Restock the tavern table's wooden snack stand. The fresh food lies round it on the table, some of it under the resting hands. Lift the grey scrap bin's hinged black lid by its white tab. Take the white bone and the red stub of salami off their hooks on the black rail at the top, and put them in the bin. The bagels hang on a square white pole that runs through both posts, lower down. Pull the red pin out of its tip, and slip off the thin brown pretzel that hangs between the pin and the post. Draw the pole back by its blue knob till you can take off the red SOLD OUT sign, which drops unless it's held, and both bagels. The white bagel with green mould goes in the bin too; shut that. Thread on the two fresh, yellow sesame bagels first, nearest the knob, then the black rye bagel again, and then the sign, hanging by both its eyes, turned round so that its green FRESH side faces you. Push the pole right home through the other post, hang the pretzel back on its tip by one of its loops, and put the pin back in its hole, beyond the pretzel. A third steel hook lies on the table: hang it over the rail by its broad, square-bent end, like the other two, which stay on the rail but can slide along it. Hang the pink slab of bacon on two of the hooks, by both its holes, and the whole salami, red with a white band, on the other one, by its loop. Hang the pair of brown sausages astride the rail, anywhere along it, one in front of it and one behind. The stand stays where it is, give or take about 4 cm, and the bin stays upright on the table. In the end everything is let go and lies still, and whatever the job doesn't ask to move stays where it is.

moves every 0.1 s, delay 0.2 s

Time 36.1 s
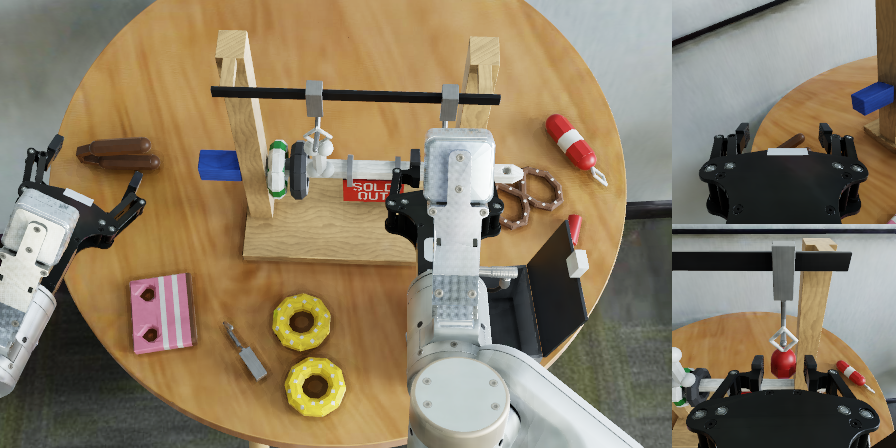C563 R519672351505535594400500505036e578664239 L443690362526520595411466531070e405657225

R499498501
R499498501
R499498501
R499498501
R499497501
R499498501
hold
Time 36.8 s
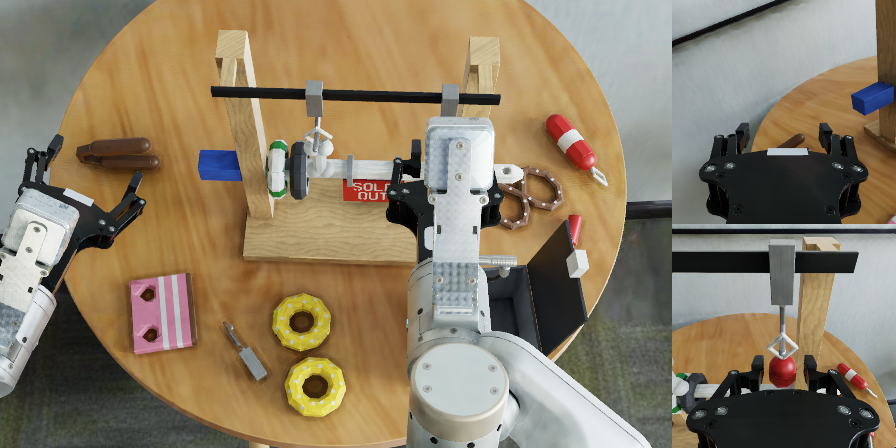C563 R520672352505534594400500505036e578664240 L443690362526520595411466531070e405657225

hold
hold
R500499500500500500476
R500499500500500500476
R500499500500500500484
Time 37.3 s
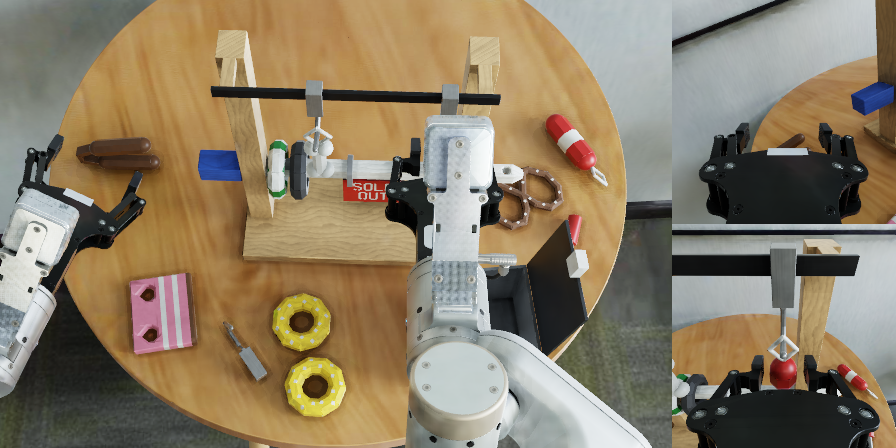C563 R520672352505534594400500505029e578664240 L443690362526520595411466531070e405657225

R500499500500500500491
R500499500500500500491
R500499500500500500491
R500495493
R500491487
R500491482
